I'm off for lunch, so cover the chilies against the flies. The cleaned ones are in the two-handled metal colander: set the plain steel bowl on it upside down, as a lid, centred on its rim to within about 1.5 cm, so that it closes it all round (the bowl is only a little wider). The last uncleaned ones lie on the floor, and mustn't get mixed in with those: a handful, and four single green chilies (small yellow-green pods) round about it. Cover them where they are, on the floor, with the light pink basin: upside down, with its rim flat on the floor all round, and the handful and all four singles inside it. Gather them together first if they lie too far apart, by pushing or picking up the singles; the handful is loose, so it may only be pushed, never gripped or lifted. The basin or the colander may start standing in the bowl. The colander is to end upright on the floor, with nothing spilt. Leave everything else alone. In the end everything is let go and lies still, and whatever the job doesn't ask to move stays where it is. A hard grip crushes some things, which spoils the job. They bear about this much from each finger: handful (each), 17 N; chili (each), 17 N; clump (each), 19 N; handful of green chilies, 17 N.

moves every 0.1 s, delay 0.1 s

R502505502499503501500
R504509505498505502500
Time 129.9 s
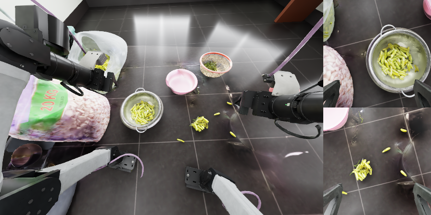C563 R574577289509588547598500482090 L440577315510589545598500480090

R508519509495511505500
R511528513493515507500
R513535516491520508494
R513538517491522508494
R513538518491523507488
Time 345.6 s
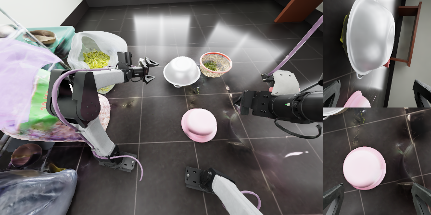C563 R573576289508588547599500484085 L488608368584534543529406517089

R500505498497500501500
R500505499497499501500
R500505500497499501500
R500505500497499501500
R501505501
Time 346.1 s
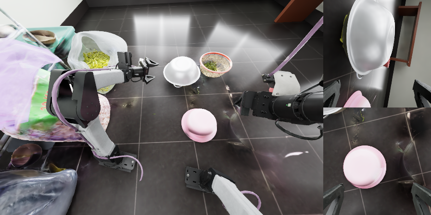C563 R573576288508588546598500483085 L488608368584534543529406517089

R501504501
R501503501
hold
hold
hold
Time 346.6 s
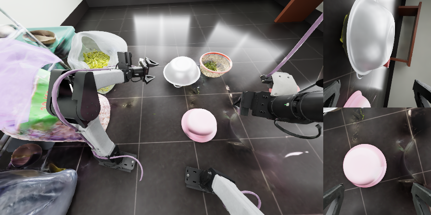C563 R573577288507589544599500483085 L488608368584534543529406517089

hold
hold
hold
hold
hold
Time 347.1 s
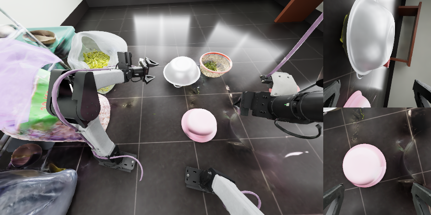C563 R573577288507589544599500483085 L488608368584534543529406517089

hold
hold
hold
hold
hold
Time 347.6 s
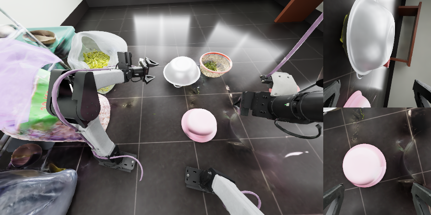C563 R573577288507589544599500483085 L488608368584534543529406517089

done
